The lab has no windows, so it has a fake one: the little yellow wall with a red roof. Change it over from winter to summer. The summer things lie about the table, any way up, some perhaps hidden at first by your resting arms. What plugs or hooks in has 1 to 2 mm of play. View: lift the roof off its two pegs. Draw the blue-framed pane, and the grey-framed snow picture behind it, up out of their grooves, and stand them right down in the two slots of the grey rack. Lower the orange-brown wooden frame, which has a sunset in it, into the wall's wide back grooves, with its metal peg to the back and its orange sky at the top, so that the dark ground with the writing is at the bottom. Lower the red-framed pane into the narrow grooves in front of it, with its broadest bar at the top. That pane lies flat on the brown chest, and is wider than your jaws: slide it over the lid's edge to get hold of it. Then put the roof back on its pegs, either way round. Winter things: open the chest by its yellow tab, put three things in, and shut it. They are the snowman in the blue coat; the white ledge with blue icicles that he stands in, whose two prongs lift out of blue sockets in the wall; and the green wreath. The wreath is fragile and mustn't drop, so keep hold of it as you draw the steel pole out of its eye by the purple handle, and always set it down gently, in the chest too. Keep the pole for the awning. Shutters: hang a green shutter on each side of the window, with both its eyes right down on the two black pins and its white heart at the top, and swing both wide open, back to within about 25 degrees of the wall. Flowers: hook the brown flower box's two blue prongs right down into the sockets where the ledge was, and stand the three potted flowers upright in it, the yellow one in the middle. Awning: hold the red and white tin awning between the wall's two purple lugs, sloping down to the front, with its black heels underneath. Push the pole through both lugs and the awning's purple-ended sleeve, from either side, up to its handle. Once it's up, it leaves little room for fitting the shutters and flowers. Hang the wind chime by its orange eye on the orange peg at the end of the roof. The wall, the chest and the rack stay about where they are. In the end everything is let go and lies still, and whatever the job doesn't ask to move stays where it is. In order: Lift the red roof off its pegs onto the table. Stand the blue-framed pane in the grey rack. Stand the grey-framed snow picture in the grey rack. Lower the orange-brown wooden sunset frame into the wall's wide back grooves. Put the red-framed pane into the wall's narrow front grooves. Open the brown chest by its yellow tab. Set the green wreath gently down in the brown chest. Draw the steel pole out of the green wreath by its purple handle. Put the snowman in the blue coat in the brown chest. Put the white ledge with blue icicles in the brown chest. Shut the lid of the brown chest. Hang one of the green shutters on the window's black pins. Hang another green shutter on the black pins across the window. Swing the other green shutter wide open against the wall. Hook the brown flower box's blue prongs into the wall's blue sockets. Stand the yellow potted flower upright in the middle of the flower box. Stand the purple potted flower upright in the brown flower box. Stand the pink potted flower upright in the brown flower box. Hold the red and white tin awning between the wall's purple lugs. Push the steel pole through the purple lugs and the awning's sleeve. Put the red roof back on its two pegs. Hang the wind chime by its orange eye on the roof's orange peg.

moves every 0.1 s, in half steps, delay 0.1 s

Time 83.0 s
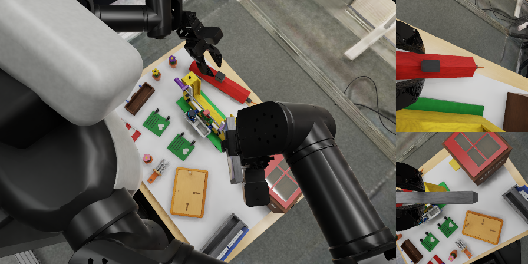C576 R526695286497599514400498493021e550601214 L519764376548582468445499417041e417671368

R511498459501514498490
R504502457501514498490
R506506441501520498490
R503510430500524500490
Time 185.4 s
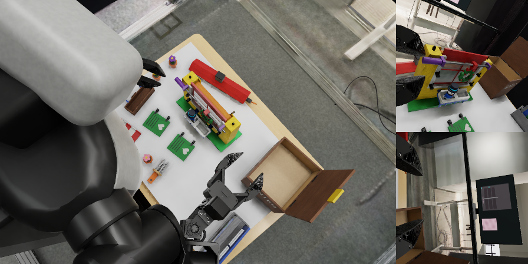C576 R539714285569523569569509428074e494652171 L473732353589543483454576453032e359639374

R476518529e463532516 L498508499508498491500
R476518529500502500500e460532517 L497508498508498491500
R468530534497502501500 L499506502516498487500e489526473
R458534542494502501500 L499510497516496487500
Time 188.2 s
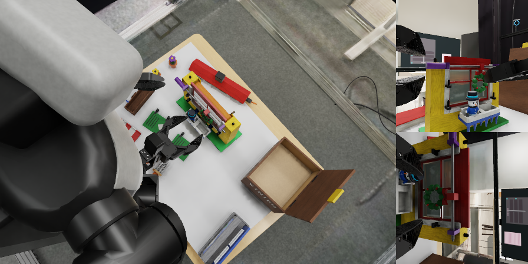C576 R500746319571535561565501424074e464681206 L473737354600500501500600499032e361664353

R507496504e514504504
R507494504e515504503
R506496502
R506496502
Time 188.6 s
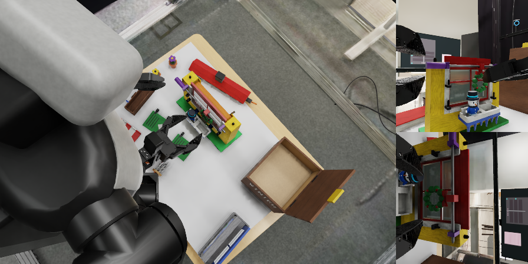C576 R500745320571535561565501424074e465681206 L473737354600500501500600499032e362664353

R507496500
R507498500
R507498500
R506496502
R506496502
R506496502
R508496503
R508496503
R506496502
R506496502
R506496502
R506496502
R506496502
R506498502
R504498501
hold
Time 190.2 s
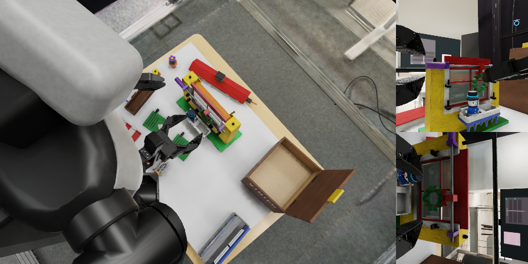C576 R500745320571534561565501424074e466681207 L473737354600500501500600499032e362665353

hold
R517506514 L522498500
R529512524 L540496501
R533512527 L542494502
R527510521 L534496499
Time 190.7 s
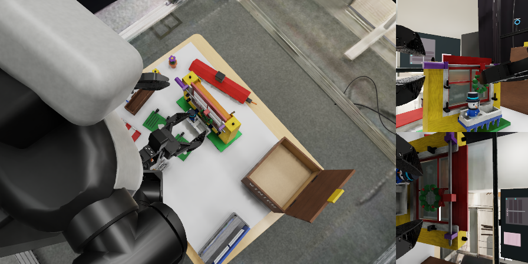C576 R505747324571534561565501424074e467682210 L479736354600500502500600500032e364666352

R522510517 L527498499
R517508514e526508519 L522500500
R514506512e528508516 L517500499
R511502512 L514502497
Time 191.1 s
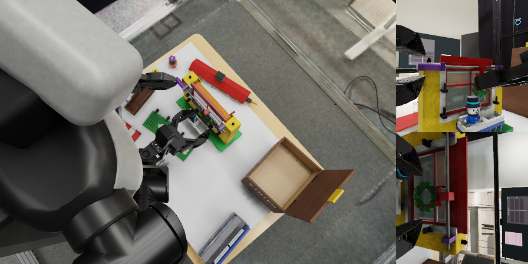C576 R508748326571534561565501424074e470684213 L484736354600500502500600500032e366668352

R509504508 L510502499
R507504507 L510502499
R508504510 L513500499
R511504509e522504514 L513500499
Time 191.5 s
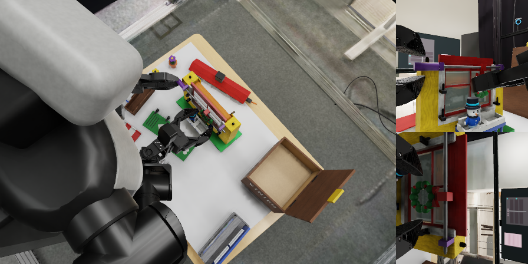C576 R510749328571534561565500424074e473684214 L486736354600500502500600500032e367669352

R508502506500502500495e519504511 L507500500500500500495
R502500504499500497495 L503502499500500500495
R497502501500500500492 L498502499500500500493
R499500502500500500494 L498500499500500500495
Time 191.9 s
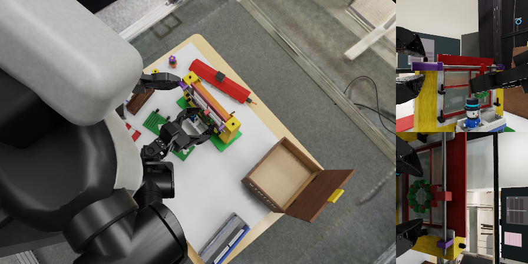C576 R511750328572534561565500424069e475685216 L487736354600500502500600500027e368669352

hold
hold
hold
hold
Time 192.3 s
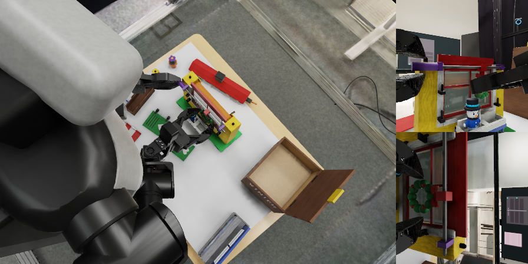C576 R511750328572534561565500424066e474685216 L487736354600500502500600500025e368670352

hold
R499500502500500500495 L500500500500500500495
R499500502500500500495 L500500500500500500495
R500500500500500500490 L500500500500500500490
R500500500500500500490 L500500500500500500490
R500500500500500500490 L500500500500500500491
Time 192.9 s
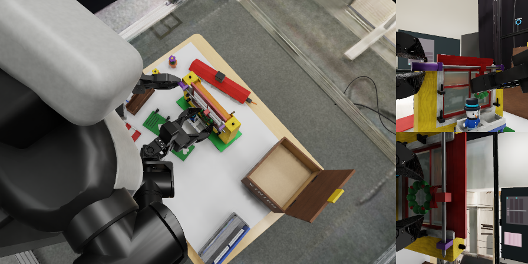C576 R511749329572534561565500424058e474685216 L487736354600500502500600500015e368670352

R501502498500500500490 L500500500500500500493
R499502497500500500495 L500500500500500500495
R498502499500500500495 L500500500500500500495
R500502500500500500495 L500500500500500500505
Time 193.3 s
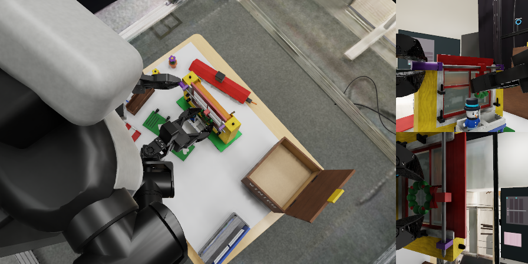C576 R511749329572534561565500424057e474685216 L487736354600500502500600500015e368670352

R500502500500500500505
R501502498
R499502497
L489500512500500500490
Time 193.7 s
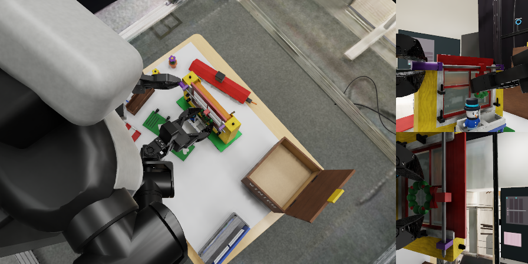C576 R511749329572534561565500424057e474685216 L487736354600500502500600500015e367669352

L480500523
L474500531
L473500533
L467500543
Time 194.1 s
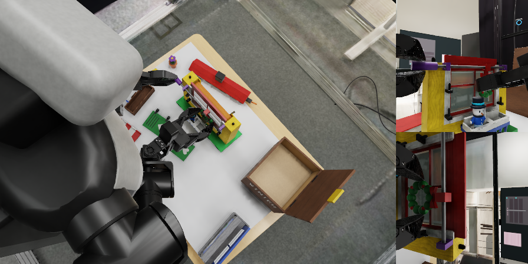C576 R511749329572534561565500424057e474685216 L483736359600500501500600499015e366667354

L459500550
L456500555
L456500555
L455500557
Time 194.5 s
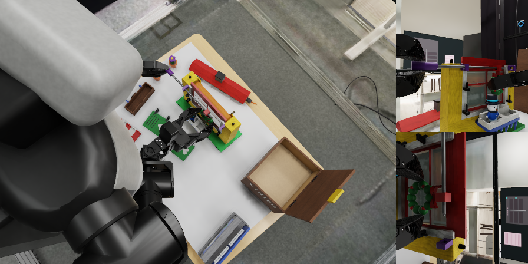C576 R511749329572534561565500424057e474685216 L474736368600499501501600499015e365664358

L457500558
L457500558
L458500559
L457500560
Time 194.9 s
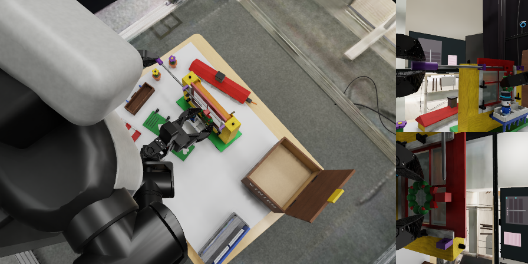C576 R511749329572534561565500424057e474685216 L465736378600500501500600499015e365661362

L458498559
L476498539
L479498534
L477498535
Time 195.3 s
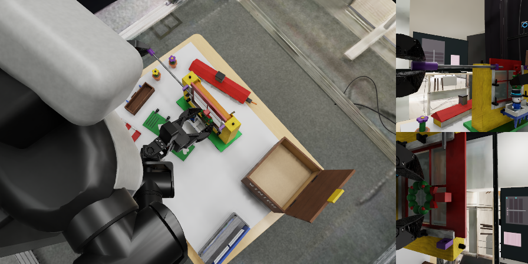C576 R511749329572534561565500424057e474685216 L458736386600500501500600499015e366659364

L476498537
L486498524
L488498521
L487498520
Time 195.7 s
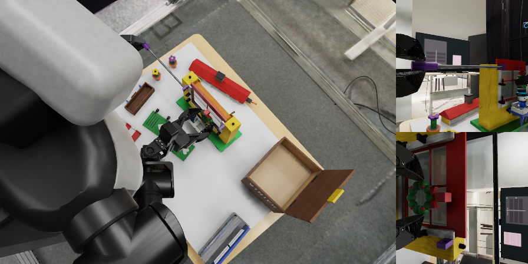C576 R511749329572534561565500424057e474685216 L454736391600500501500600499015e367659365

L488498518
L492498516
L492498516
L492498516
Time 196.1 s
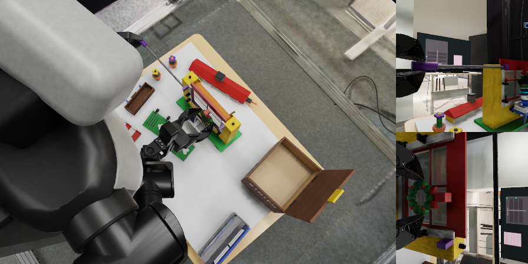C576 R511750329572534561565500424057e474685216 L452736394600500502500600499015e368659366

L491498513
L496498509
L498498506
L501498503
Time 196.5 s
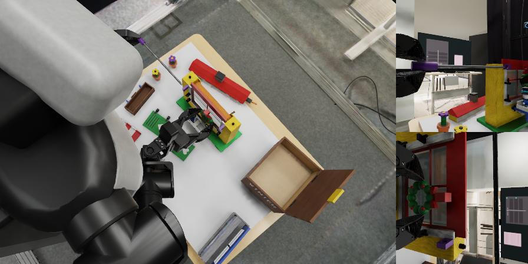C576 R511750329572534561565500424057e474685216 L451736396600500502500600500015e368659367

hold
hold
L503496502
L503496502
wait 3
R485494483 L500488500491502506490
R471488464499498502500 L502480497485504512490
R482484445494494506500 L502480482480506516490
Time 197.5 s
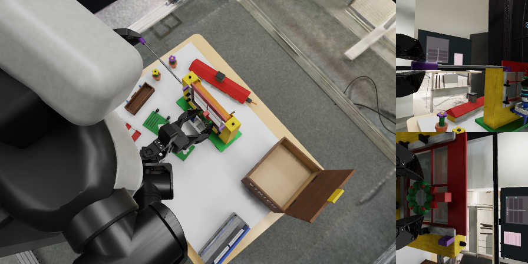C576 R508749325571535561565500424057e475683211 L451735396600504500496600494015e366656368

R502480436491490511500 L508488467473506518490
R508482462496492507500 L505494474483504511490
R513478466496492507500 L507502468490502508490
R519480450491488511500 L511516455488502511490
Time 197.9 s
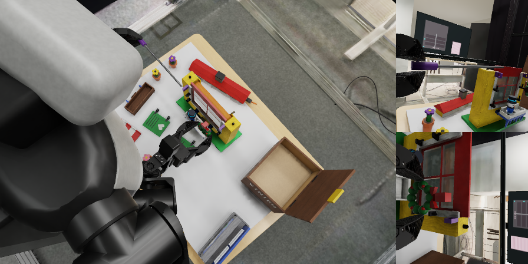C576 R508747315564543563570500429057e481678198 L453734390599514497486597481015e363649371

R531474436491488511500 L513516444483504511490
R517478463496492507500 L508510467490502508490
R516480465494492506500 L508514460489502509490
R520480448490488508500 L514524447484500513490
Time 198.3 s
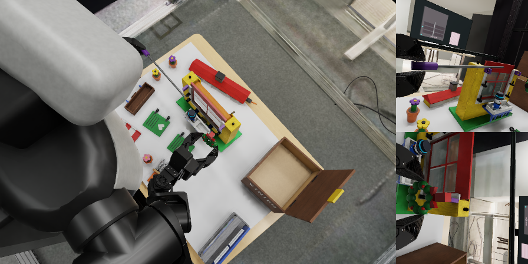C576 R512744304556552565575500434058e491669186 L456737382598520494479594472015e362648371

R531476436487486508500 L517526432479502513490
R517482463494492506500e529456464 L511514455487502508490
R520482470494490506500e529456471 L511514455487500508490
R523486455487486508500 L514524442484500513490
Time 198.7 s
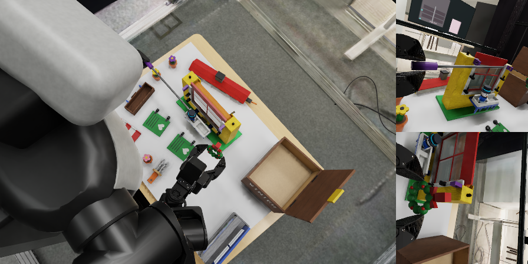C576 R516741294547560565581501441058e501658178 L459741372596527491471588463015e361648370

R537478448486486507500 L519526428480500516490
R521484473492492504500 L511514455487500508490
R523490484492490502500 L511512455488500507490
R526496479487486508500 L514524442486498514490
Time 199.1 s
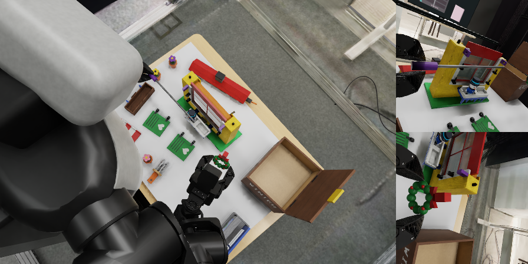C576 R520740286538568562586500448058e511646174 L462745362593535488464581454015e360650368

R545488479487484506500 L520524427480498516490
R532486495493492500500 L512512453487500508490
R532490499492492502500 L513512456489500509490
R534498496488486507500 L516524443486498514490
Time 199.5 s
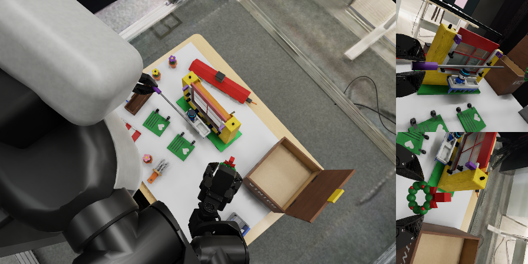C576 R525740281528576558590500456058e518638175 L465749352589542486457572446015e360652365

R553492499486484503500 L521522425481498514490e495526468
R538492501493492500500 L511514452487498508490
R540490505494492498500 L514510461490496508490
R538502494485486504500 L517520449486496514490
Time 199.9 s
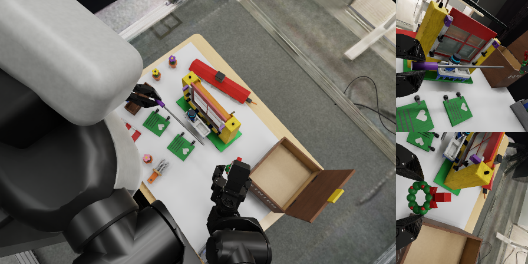C576 R530741279520582553594500465058e523634177 L468754341586549483452563439015e359656361

R556494499484486502500 L523520429480496516490
R543490507494492498500 L514512454489498509490
R538492508494492498500 L517510456490496508490
R536500497486488503500 L518520445487494516490
